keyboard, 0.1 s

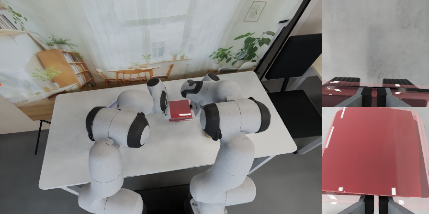R 174 1030 678, -31 95 -4, -13 0 99, 5. L 23 1033 666, 28 96 2, -13 2 99, 6. Camera 1182, -2 83 55, 100 2 0

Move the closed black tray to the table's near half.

R> a11 s10 z2 L> a11 s10
